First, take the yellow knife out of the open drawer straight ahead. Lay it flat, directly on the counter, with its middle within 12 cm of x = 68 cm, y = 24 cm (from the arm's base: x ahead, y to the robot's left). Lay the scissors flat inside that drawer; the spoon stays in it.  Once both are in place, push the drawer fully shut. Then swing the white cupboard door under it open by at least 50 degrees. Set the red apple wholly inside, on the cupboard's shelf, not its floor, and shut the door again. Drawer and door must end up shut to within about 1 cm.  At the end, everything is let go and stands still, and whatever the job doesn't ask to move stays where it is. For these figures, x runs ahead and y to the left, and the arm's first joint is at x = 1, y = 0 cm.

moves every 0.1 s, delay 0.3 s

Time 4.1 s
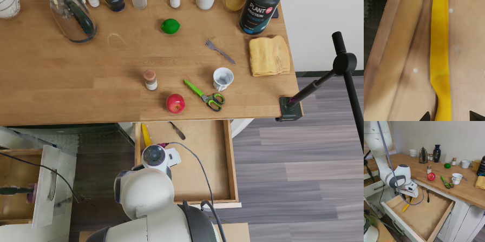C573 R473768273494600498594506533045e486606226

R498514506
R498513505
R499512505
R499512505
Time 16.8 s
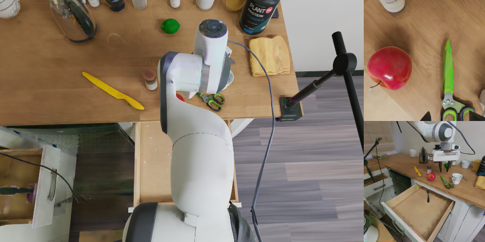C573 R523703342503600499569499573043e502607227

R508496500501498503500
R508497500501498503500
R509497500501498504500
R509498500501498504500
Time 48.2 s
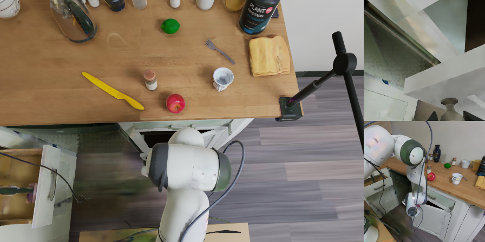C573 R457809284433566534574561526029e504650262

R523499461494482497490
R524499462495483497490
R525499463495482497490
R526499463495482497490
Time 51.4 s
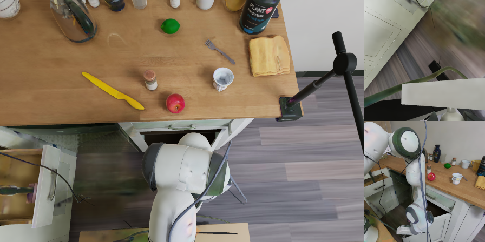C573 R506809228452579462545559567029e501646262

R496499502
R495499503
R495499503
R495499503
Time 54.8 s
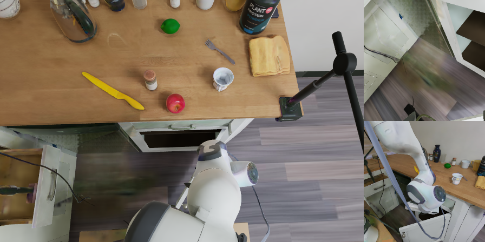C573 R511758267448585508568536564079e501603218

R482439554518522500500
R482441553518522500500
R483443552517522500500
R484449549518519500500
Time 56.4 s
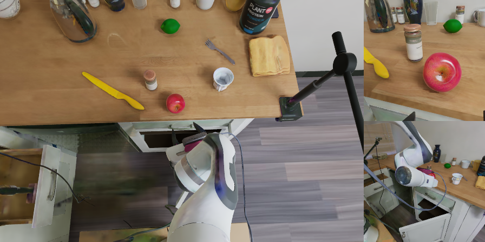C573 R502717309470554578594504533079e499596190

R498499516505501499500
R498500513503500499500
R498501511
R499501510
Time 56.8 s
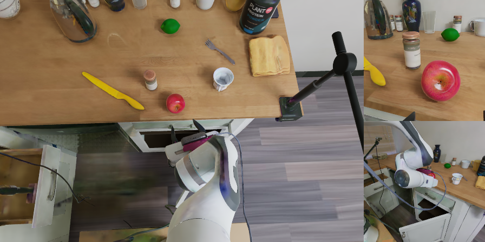C573 R502716312472549582595501531079e499596192

R498501510
R498501510
R498502509
R499502506
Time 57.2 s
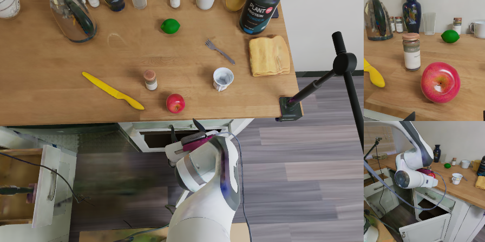C573 R502716313472549583595501531079e499596193

R500502503
hold
hold
hold
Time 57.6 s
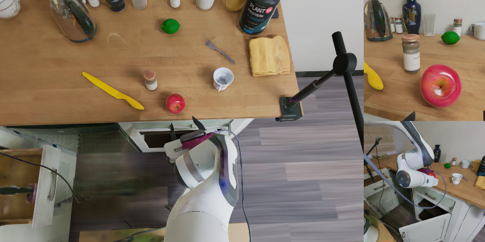C573 R501717315472549583595500532079e498596195

R500498499
R499498499
R499498499
R499498499
R499498499
R499498499
R499498499
R495497511
R491496522
R488496532
R487500535
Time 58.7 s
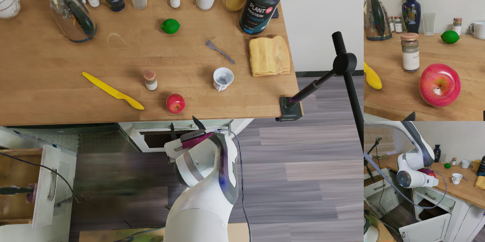C573 R501717315473548583595500531079e498596196

R490506529
R492514525496500500500
R495518522496501500500
R495519519496501500500
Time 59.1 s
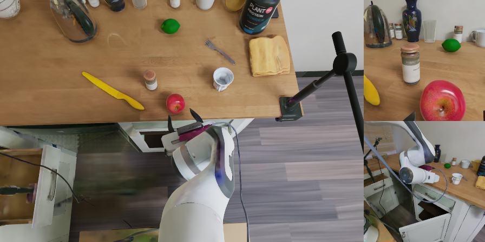C573 R498712323472545585595499532079e497597199

R496516515496501500500
R496515513497500500500
R497513512
R496512512
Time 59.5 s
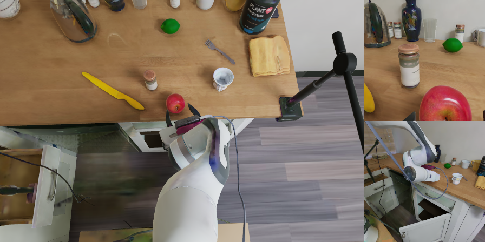C573 R497715328472546584595499532079e495598205

R496512512
R495512512
R495512512
R496511509
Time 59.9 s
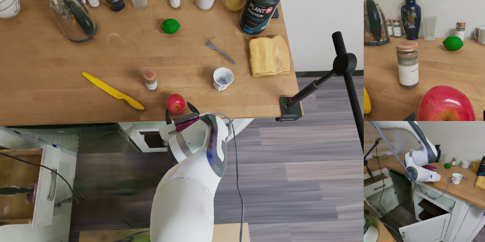C573 R496716331473547584595499532079e495598208

R497510507
R498508505
R498507504
R498506504
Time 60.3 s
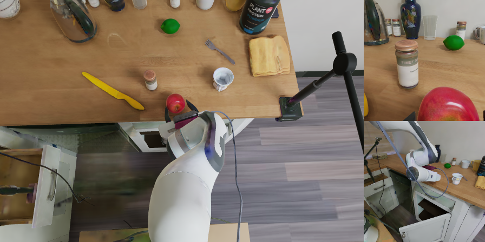C573 R496718333472547584595499532079e494599211

R498506503
R498506503
R499505502
R500503501
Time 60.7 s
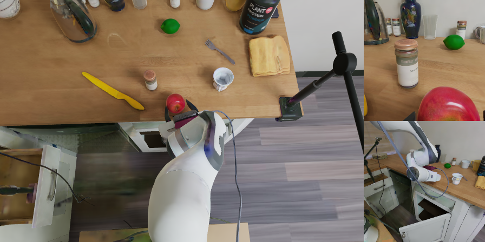C573 R495718333472547584595499532079e494599212

hold
hold
R502499499
hold
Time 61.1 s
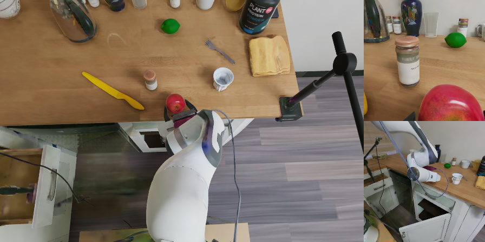C573 R495720334472548583595499532079e493600213

hold
hold
hold
hold
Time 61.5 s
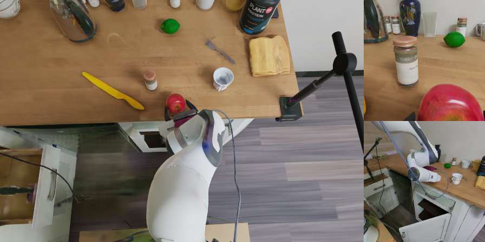C573 R495720334472548583595500532079e493600213

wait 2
R499499499500500500460
R499499499500500500460
R500499499500500500460
R500499499500500500460
R500499499500500500460
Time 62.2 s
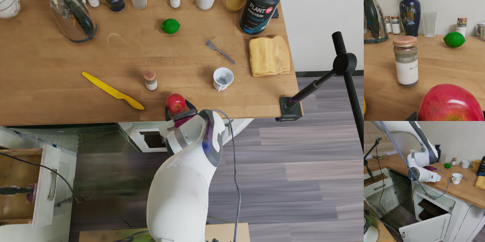C573 R495720334472548583595500532074e493600213

R500499499500500500460
R502489492
R505480485
R504476473
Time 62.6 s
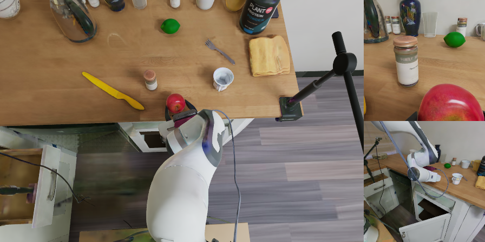C573 R495720334472548583595500532074e493600213

R502474462
R498482453500498500490
R494489448
R493496446501497500490
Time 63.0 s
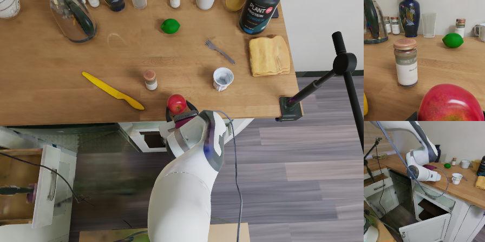C573 R496716330473549583595500531074e495598207

R492500447502496500490
R493506450502496499490
R493511453503495498490
R493519461501496497490
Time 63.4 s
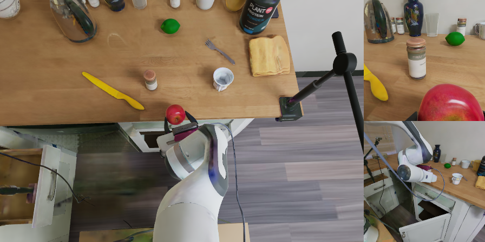C573 R494715316472550582595502532074e497596195

R492526469500497497490
R493533480499498496490
R494539488498498496490
R494545495497499496490
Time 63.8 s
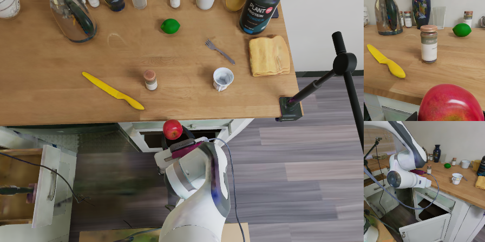C573 R491721303469553579594502535074e498596190

R494550499496499495490
R494554501495498495490
R494555503495498495490
R494555506495498495490
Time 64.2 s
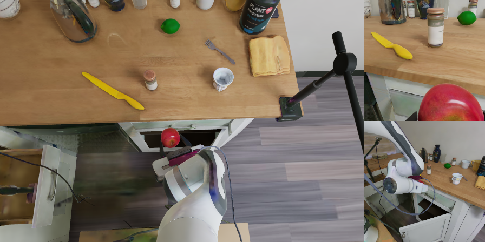C573 R489731298470556578594503535074e497596196

R494555506495499494490
R493556506495498494490
R493556506495498495490
R493557506495498495490
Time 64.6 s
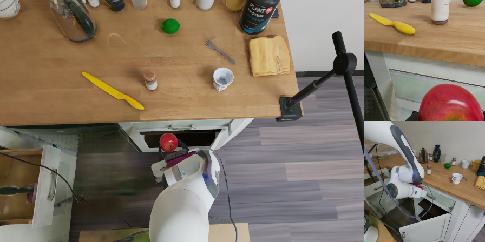C573 R487745297471561574594503535074e493599210

R494557505495499495490
R493558506496499495490
R493558507496498495490
R492558508497498496490
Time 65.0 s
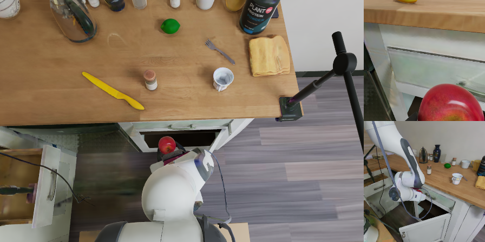C573 R485758297472566570594502535074e489605225

R492558509499498496490
R492558510500498497490
R492558510500498497490
R491558511500498497490
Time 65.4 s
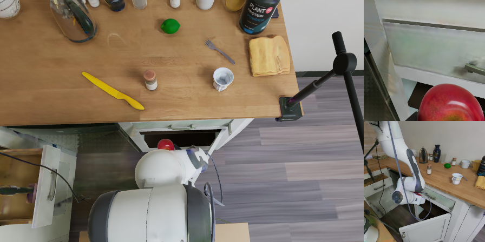C573 R482772298473569567593502536074e484614238

R491558511501499497490
R490558511
R490558510501498498490
R491558509e496554532
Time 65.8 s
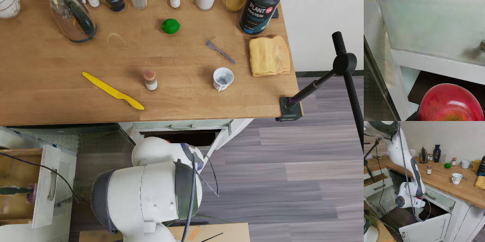C573 R480786300473570566593502536074e480626249

R492557510
R493556513
R495556516
R497554521502501498490
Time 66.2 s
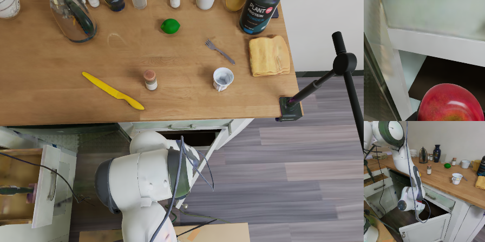C573 R477799302472571565593502538074e477638257

R498553525504502499490
R500551528505503500490e517554519
R501550529505503500490e523554517
R503538522504502500490
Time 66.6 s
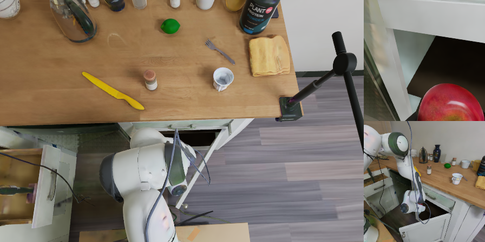C573 R475812307472570565593501538074e476651262

R505535521504503499490
R504531519504502499490
R501530519504502499490e523533507
R500525513503502499490e526527506
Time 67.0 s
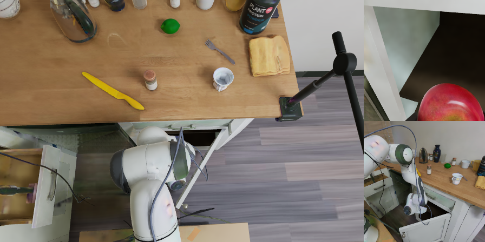C573 R475822314473568568593502536074e479662266

R501524511502502499490
R504522509
R503520509501502499490
R501519507e525520503
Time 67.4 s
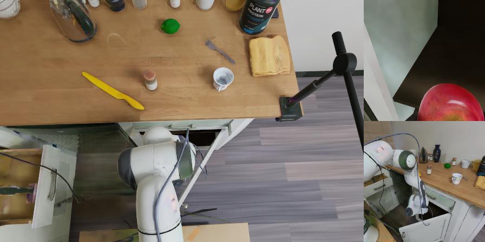C573 R475827319473566571594501535074e482668267

R499518506e527520502
R500518505501501499490
R502517506
R502516504
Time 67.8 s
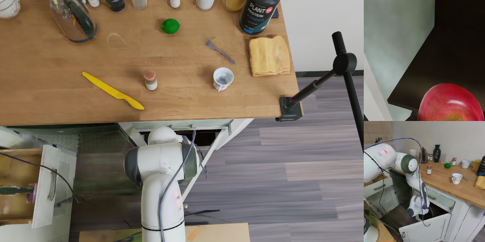C573 R475830322474565571594501533074e486672268

R499514502e521515500
R498512500e520513500
R498509499
R500508498
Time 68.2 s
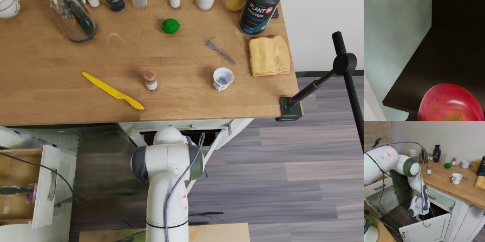C573 R476832324475564572595501532074e490674268

R500508498
R498508497
R498507498
R500505499
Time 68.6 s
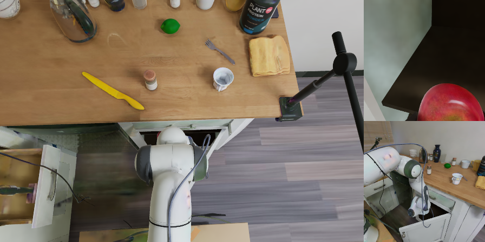C573 R476833324475564572595501532074e493676268

R501503499
hold
hold
hold
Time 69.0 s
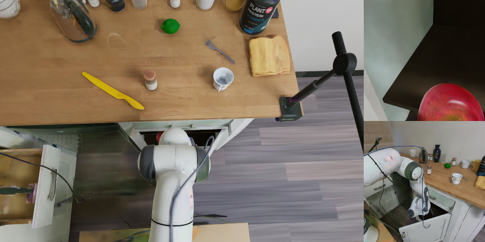C573 R476835324475565572595500533074e494677268

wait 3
R501507512503501501490
R502515524505502501490
R503523534507503502490
R504529538508504503490e514548495
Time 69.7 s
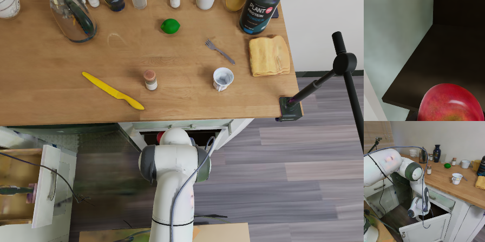C573 R476835324475564572595500533074e495679268

R504533540508505504490e517555492
R505534539508505504490
R507528529506504502490
R505525526505503501490
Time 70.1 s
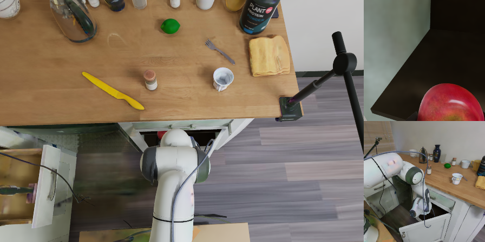C573 R476840334475559577595500531074e496686267

R501522525504502501490e511541488
R498519524504502501490e512539487
R500515519504502501490
R504514516504503501490
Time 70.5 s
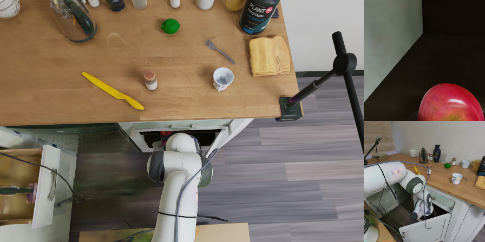C573 R478846342477554581596500527074e500698265

R503514513503502501490
R499513512
R497511511502501501490e503524490
R496510510e503523490
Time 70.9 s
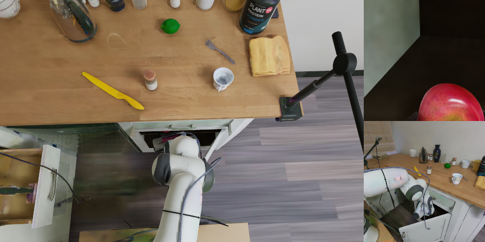C573 R479849347478552583597500525074e502705263

R498510510502501501490
R501510509503501501490
R499509507
R497508504
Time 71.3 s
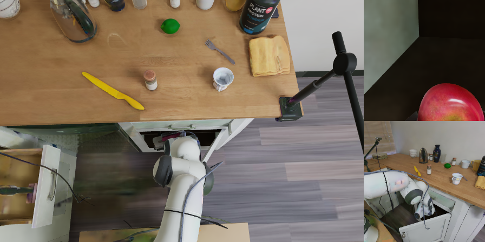C573 R479851350478550584597500525074e502709261

R495506502
R494504502
R494503502
R495503501
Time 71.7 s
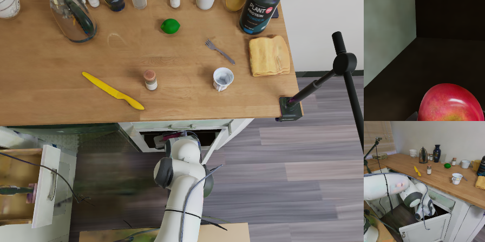C573 R480853351479549584597499525074e502712259

R496502501
R497502501
hold
hold
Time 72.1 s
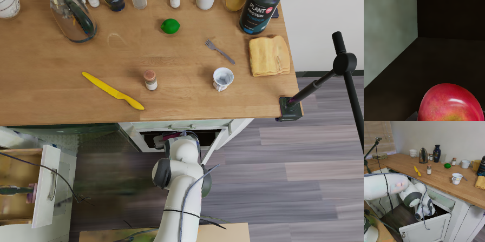C573 R479853352478549584597500525074e500713259

R501502497
R502502496
R502502496
R501501497
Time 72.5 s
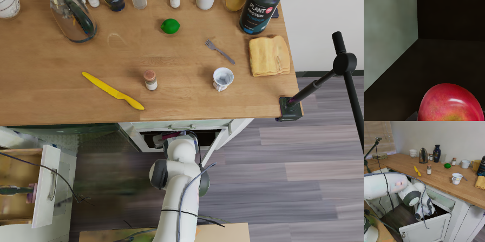C573 R478853353478548585597500525074e499713259

hold
hold
hold
R501499499499501500514
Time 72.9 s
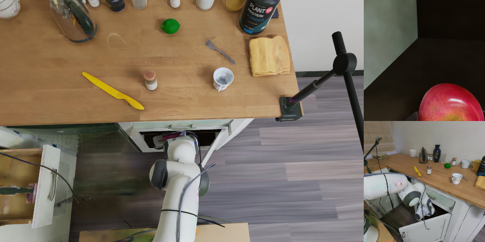C573 R478854352478548585597500525074e499714259

R501499499499501500507
R500499499499500500505
R500498501
R500497502
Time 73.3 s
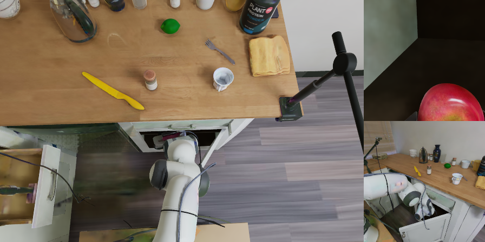C573 R479854352479548585597500524079e499714259

R499497502
R501493494
R503488487
R506483478
R507479472e529466510
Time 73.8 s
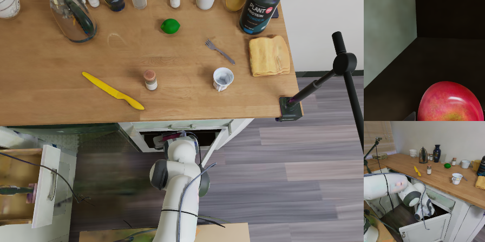C573 R479854351479549585597501524079e500713259

R501468457496497497500e531445515
R493457445491494495500
R485448436487491494500
R482440432484489493500
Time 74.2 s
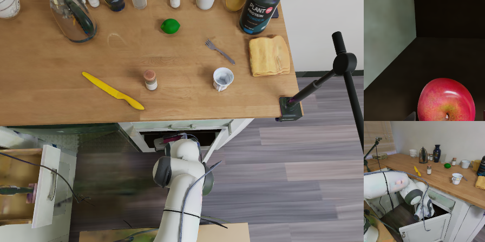C573 R481851344479550584597502523079e504705262

R487451448488492494500
R494464467492494496500e496447507
R500479482497497497500e495469503
R502491490498498497500
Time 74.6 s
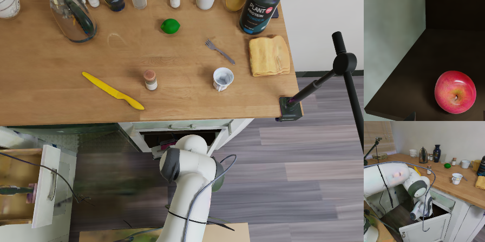C573 R476840328475561575595502530079e509690265

R503497494499499497500
R502499497
hold
R500498502
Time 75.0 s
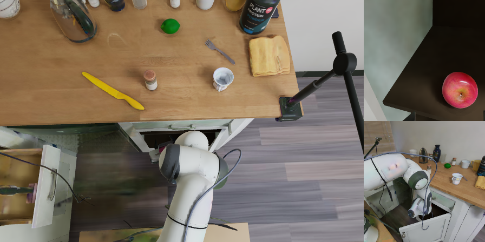C573 R475835324474564573595502532079e509680266

R500498502
R501499502
hold
hold
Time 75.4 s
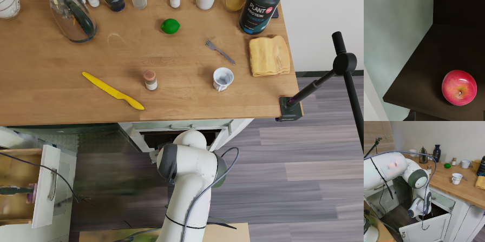C573 R475835324475565572595500533079e508679266

hold
hold
hold
R501481485498498500500
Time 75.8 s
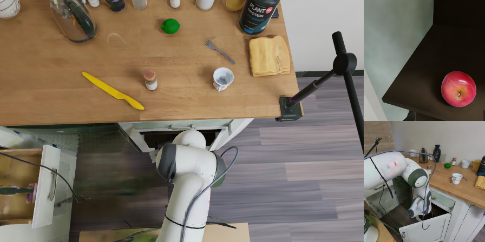C573 R476835324475565572594500533079e507677266

R503462469497497499500
R506444457495495498500
R509430451494495498500e494416489
R518425451495496498500e493412484
R526424453495498499500
R537428458496501500460
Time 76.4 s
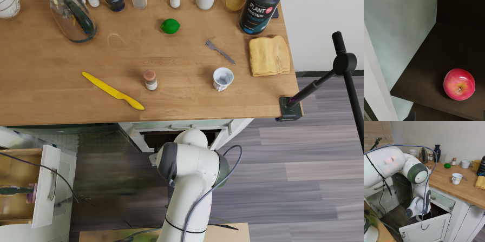C573 R477826314474568568593499536079e508667265

R545433462497503502460
R552437465497505502460e509433464
R556440467497506503460e511437461
R549448472497506503469
